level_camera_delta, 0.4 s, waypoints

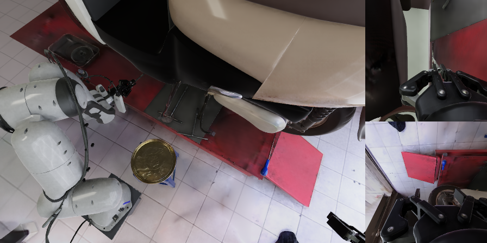R 467 566 -79, 25 88 41, -85 -1 53, 89. L -300 863 628, 65 19 74, -10 98 -17, 16. Camera 1296, 0 92 39, 100 0 0

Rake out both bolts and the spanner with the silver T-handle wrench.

L560530620512498497484
